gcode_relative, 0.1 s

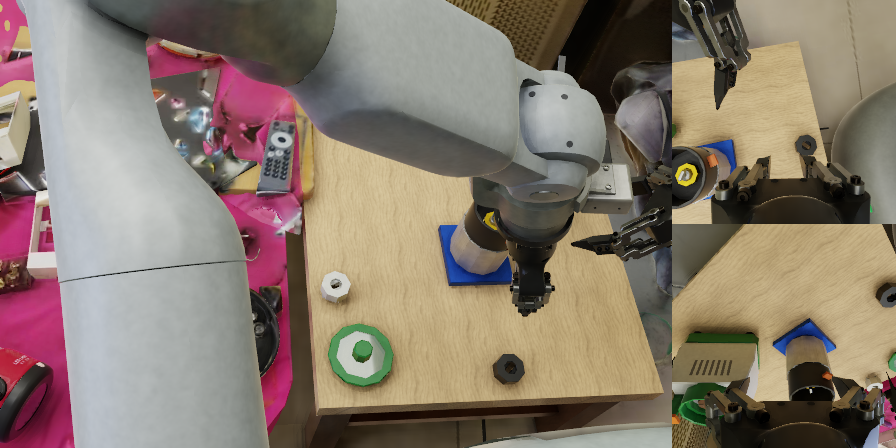R 430 -243 157, 37 44 -82, -76 64 1, 92. L 334 -141 142, -4 -30 -95, -99 16 -1, 32. Camera 3 205 869, 50 -16 -85, -9 -99 14

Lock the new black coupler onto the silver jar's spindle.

T1 G91 G1 X0.0 Y0.0 Z0.0 A0.0 B0.0 C0.0 S92.4
T2 G91 G1 X-8.2 Y1.1 Z-14.3 A-0.3 B0.1 C1.6 S31.9
